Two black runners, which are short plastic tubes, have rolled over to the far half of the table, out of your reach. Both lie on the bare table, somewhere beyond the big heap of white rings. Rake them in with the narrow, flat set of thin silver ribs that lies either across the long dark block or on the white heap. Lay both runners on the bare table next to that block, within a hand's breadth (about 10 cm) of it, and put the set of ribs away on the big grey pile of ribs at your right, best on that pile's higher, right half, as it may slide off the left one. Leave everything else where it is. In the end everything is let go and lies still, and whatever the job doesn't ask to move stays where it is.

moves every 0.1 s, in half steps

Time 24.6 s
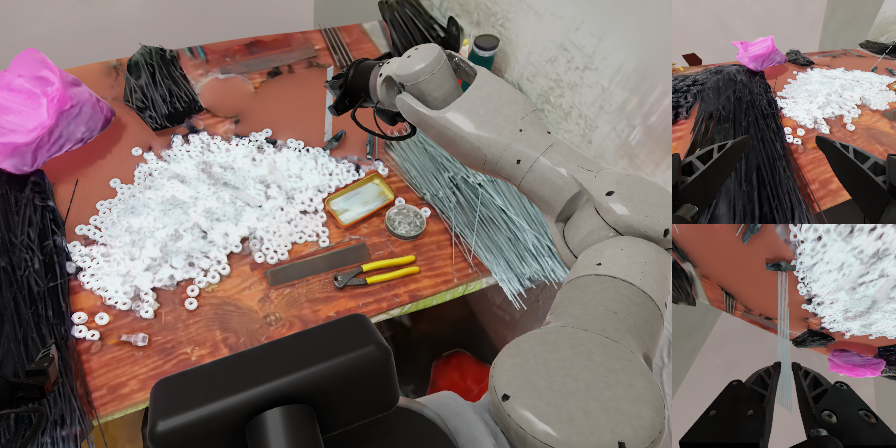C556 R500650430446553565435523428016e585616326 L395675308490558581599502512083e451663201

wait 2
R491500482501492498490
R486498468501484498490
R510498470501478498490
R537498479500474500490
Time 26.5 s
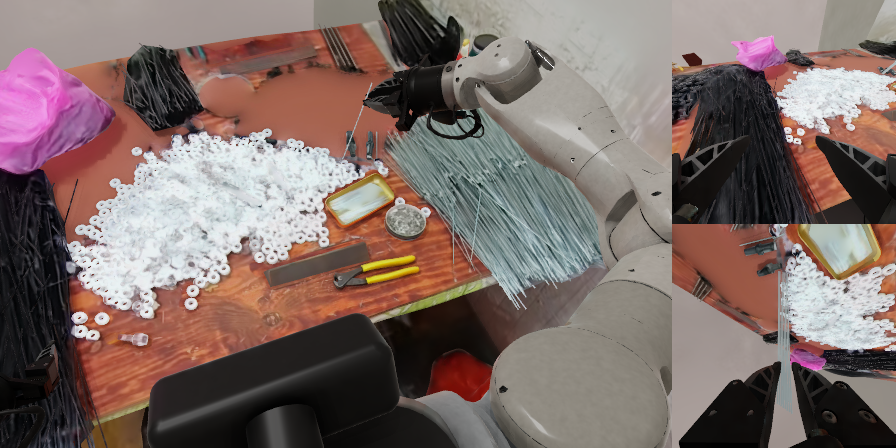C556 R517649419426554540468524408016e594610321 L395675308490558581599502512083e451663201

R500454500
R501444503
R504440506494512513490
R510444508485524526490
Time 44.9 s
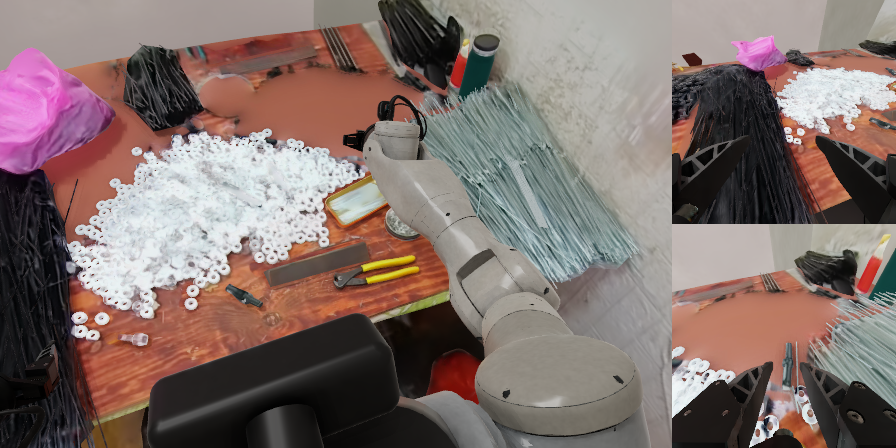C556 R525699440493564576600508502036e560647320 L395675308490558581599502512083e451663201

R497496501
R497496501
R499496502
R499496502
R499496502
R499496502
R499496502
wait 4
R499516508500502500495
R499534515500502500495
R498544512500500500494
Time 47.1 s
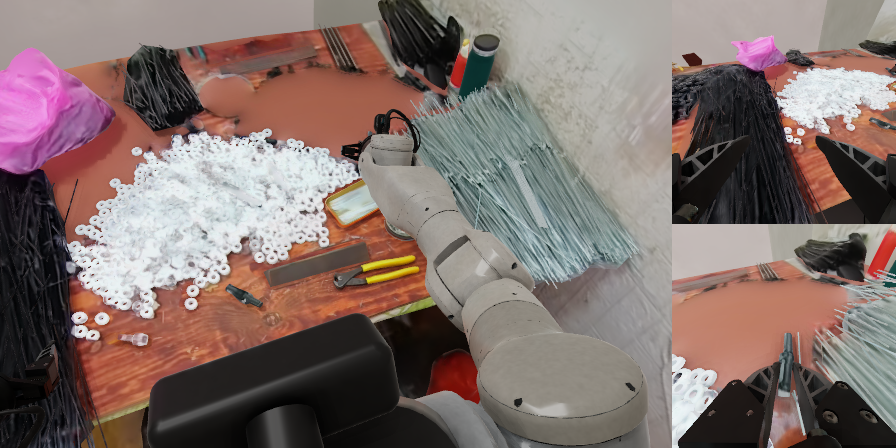C556 R524710444493564577600509501015e551644324 L395675308490558581599502512083e451663201

R498502499500500500483
R501504498500500500486
R501504498500500500486
R501504498500500500486
R501504498
R501504498
R501504498
R501504498
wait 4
R499482496
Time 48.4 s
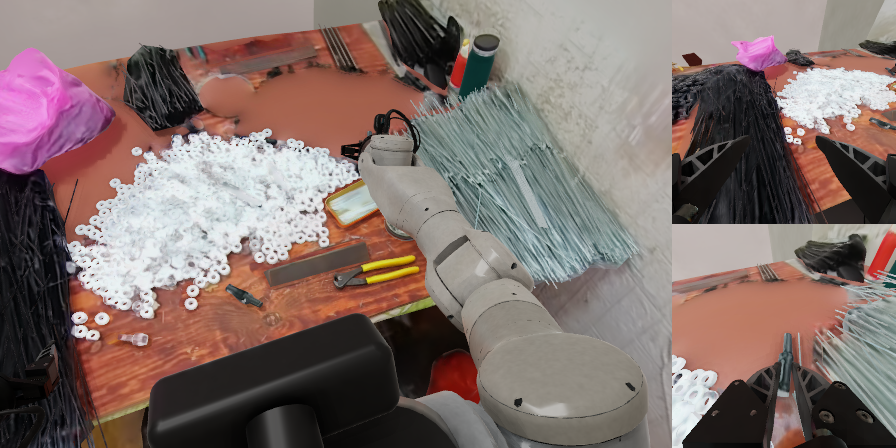C556 R524710443493564576600508501014e552644323 L395675308490558581599502512083e451663201

R498460493
R496424488
R490404480
R482416460503488503490
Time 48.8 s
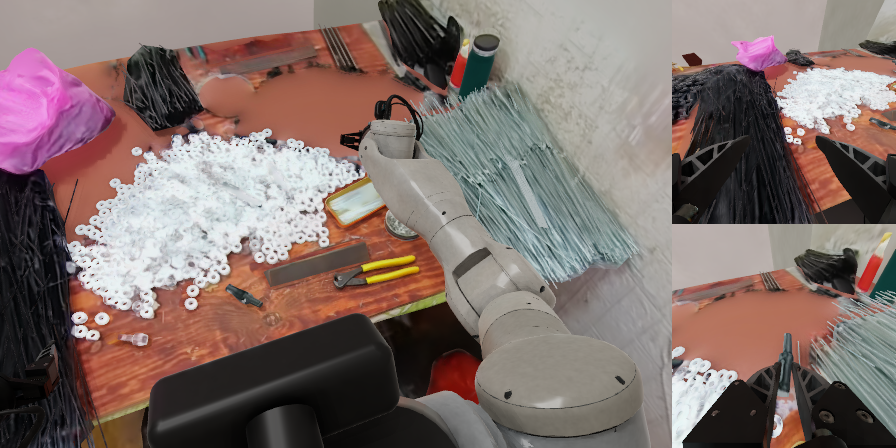C556 R523699440494565576600508501014e558646320 L395675308490558581599502512083e451663201

R477436443503478503490
R477468420503466499490
R468482409502456501490e580512445
R470496398500454500490e580500447
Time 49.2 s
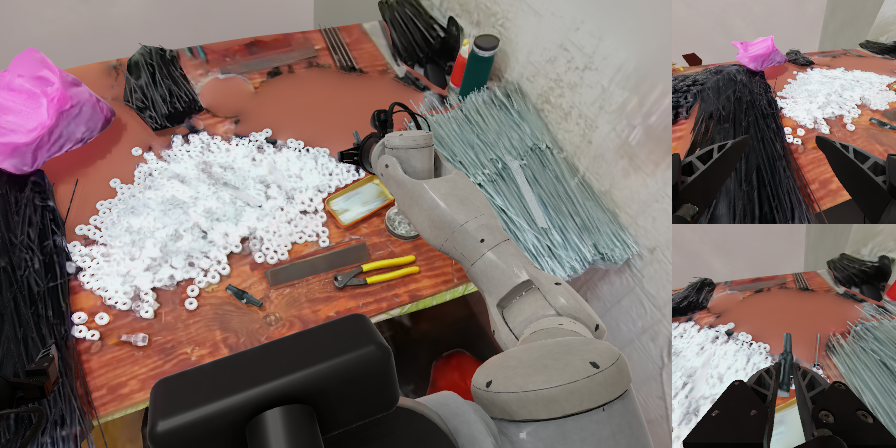C556 R517691422472564572595509528014e575649310 L395675308490558581599502512083e451663201

R471496399502454501490
R470498398501452498490
R468500398501454498490
R468496398502454501490
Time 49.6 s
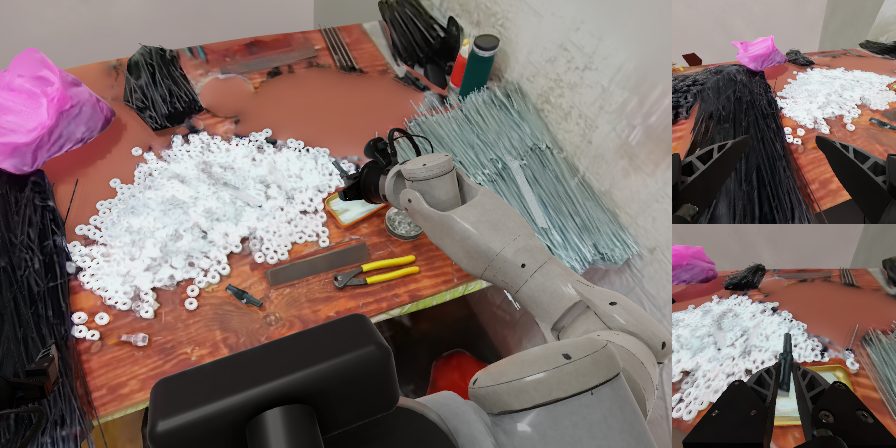C556 R510691401450564559580510559014e590644303 L395675308490558581599502512083e451663201

R468498396501452498490
R470500397501452498490
R468500396500452500490e536470483
R470500397501454498490e526476486
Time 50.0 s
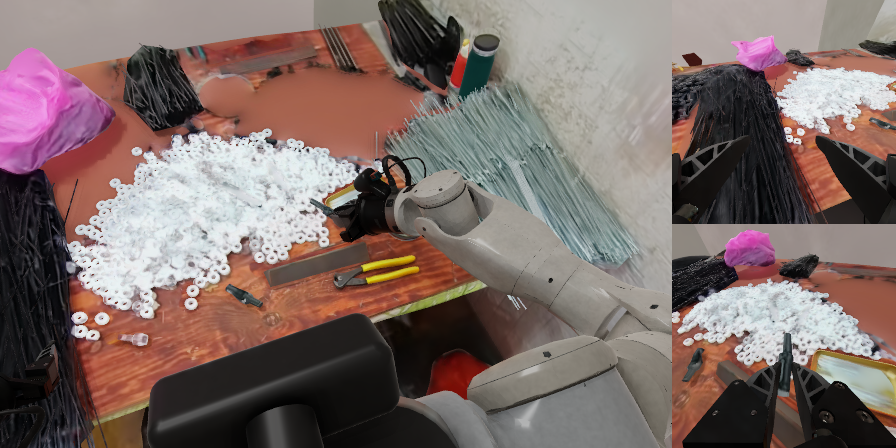C556 R504691382434564540559509580014e598637300 L395675308490558581599502512083e451663201

R470496398502454501490
R470498398500452500490
R470502398500454500490
R471508414502460501490
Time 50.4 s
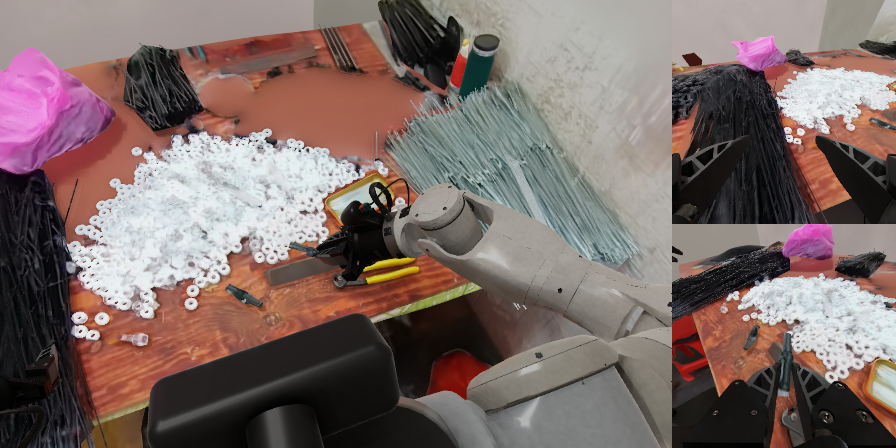C556 R498691361425564516528510595014e602632299 L395675308490558581599502512083e451663201

R476522424500466500490
R481540445500482500490
R484556461
R491560470e488534479
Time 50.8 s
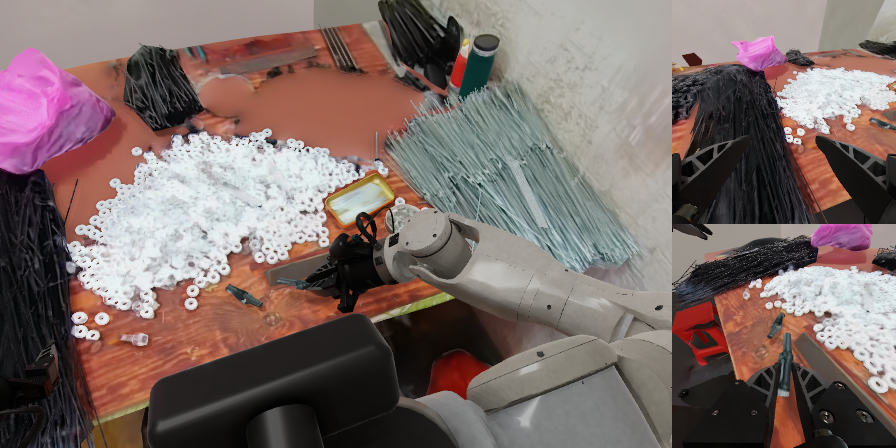C556 R494699349423564505514509599014e601634298 L395675308490558581599502512083e451663201

R493558477e488534481
R497542490
R499532497
R499514502
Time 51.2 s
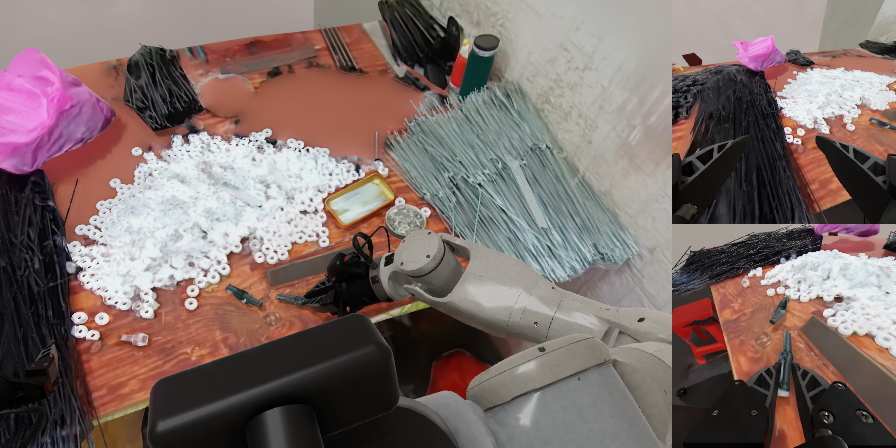C556 R493709346423564505514509599014e599639296 L395675308490558581599502512083e451663201

hold
hold
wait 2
R499496502502500501520
R499496502502500501520
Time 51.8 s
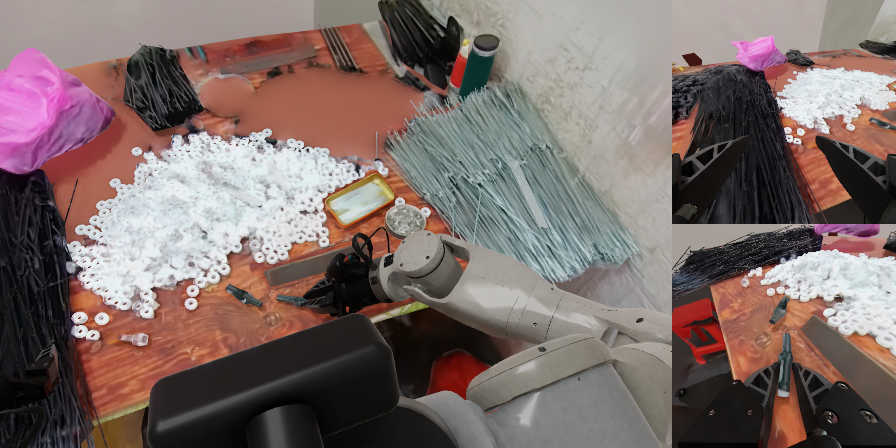C556 R493709346423563505514509599024e599640296 L395675308490558581599502512083e451663201

R500498500500500500515
hold
R506474500
R513450500
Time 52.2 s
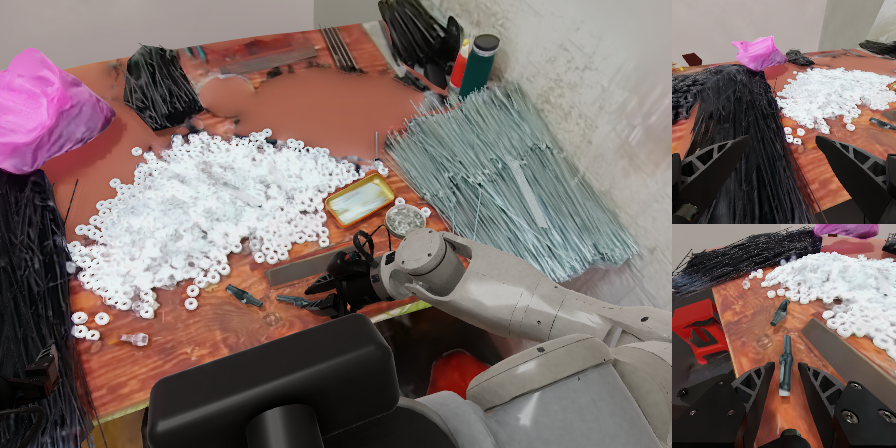C556 R494706346423564505514510599032e600638296 L395675308490558581599502512083e451663201

R514440503
R516444501
R527434520500500500507
R538426536500500500507
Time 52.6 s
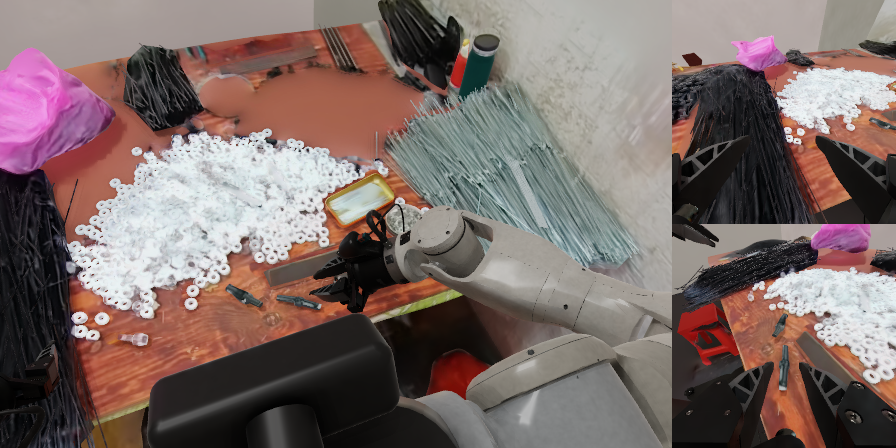C556 R498694348423563504514510598036e605630297 L395675308490558581599502512083e451663201

R544422551503500499510
R545422554503500499507
R528452535
R509484516e501500496
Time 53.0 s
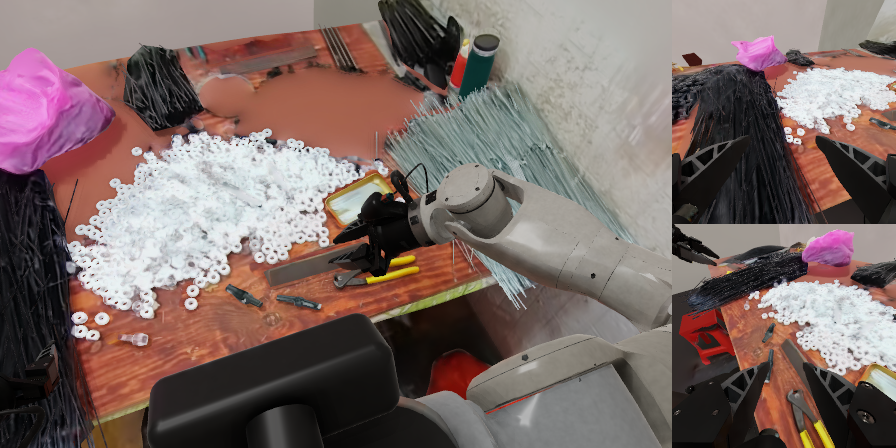C556 R505682356423564505514509599044e607622298 L395675308490558581599502512083e451663201

Re499510496
hold
hold
hold
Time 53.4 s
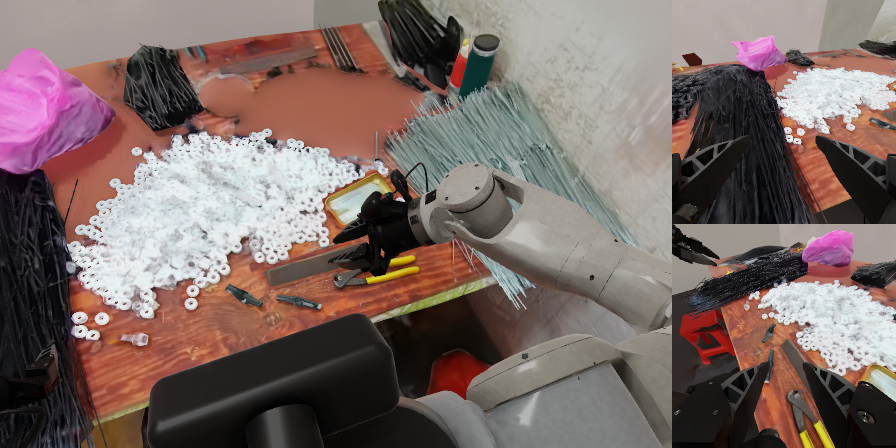C556 R505682356423564505514509599044e607623298 L395675308490558581599502512083e451663201

hold
hold
hold
hold
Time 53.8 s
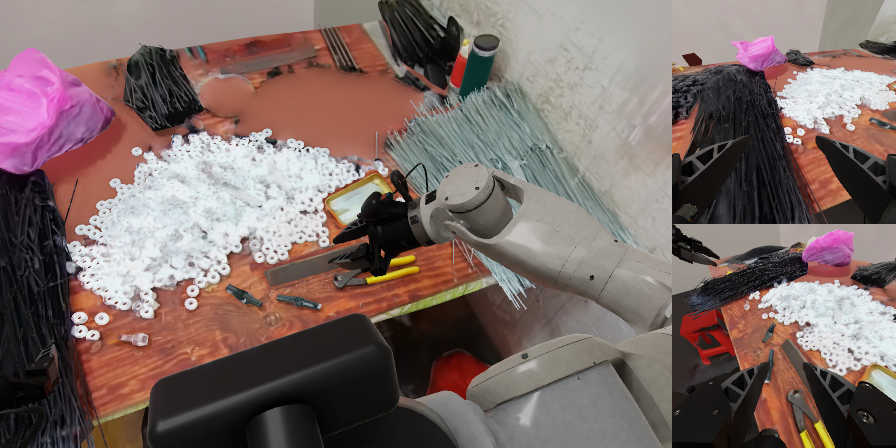C556 R505682356423564505514509599044e607623298 L395675308490558581599502512083e451663201

hold
hold
hold
hold
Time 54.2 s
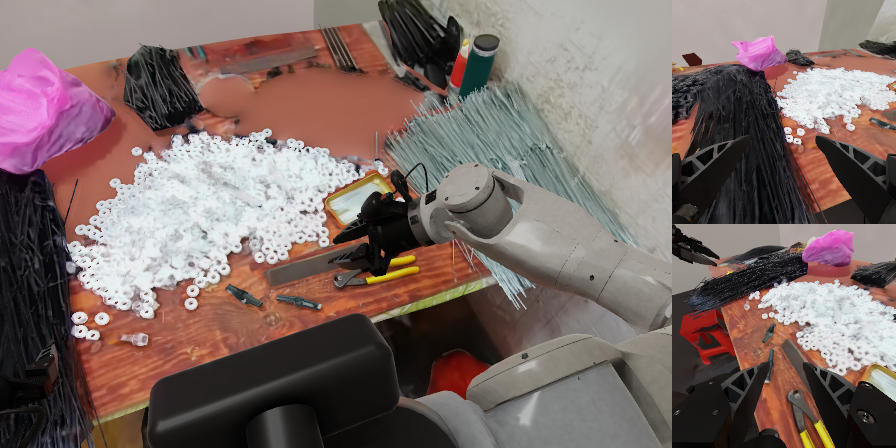C556 R505682356423564505514509599044e607623298 L395675308490558581599502512083e451663201

hold
hold
hold
hold
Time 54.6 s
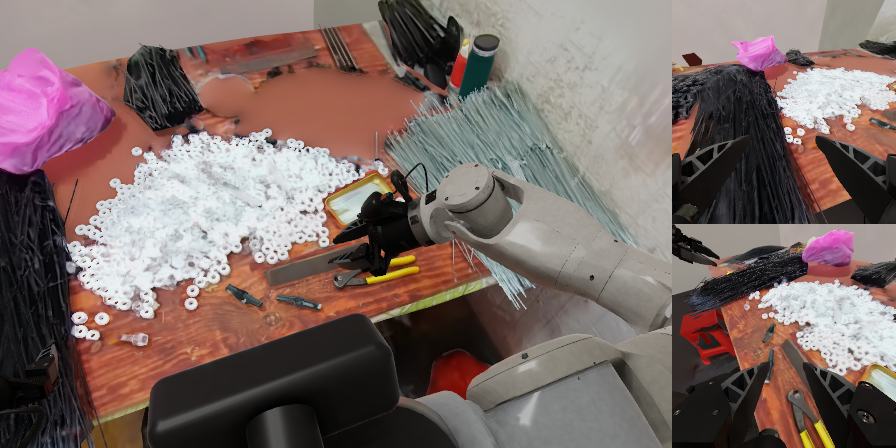C556 R505682356423564505514509599044e607623298 L395675308490558581599502512083e451663201

done
